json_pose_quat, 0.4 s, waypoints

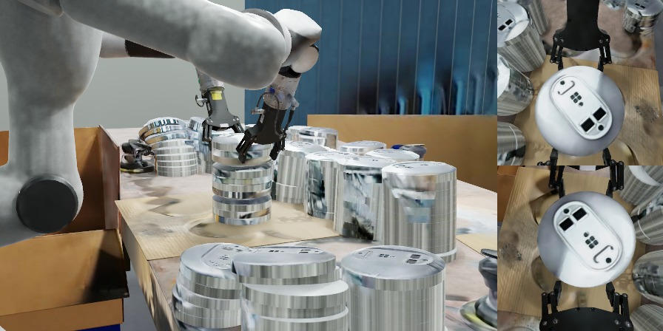R 426 -10 163, -5 50 -87, 99 10 0, 69. L 412 144 164, 5 -50 -87, -99 -10 1, 69. Camera -79 -1098 385, 40 90 -20, 91 -40 0
{"right": {"position": [0.426, -0.010, 0.163], "rotation": [0.192, -0.648, -0.717, -0.172], "gripper": 0.069}, "left": {"position": [0.412, 0.144, 0.164], "rotation": [0.175, 0.718, -0.646, 0.190], "gripper": 0.069}}

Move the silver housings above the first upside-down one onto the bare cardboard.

{"right": {"position": [0.426, -0.003, 0.163], "rotation": [0.191, -0.647, -0.718, -0.173]}, "left": {"position": [0.414, 0.138, 0.163], "rotation": [0.173, 0.716, -0.649, 0.190]}}
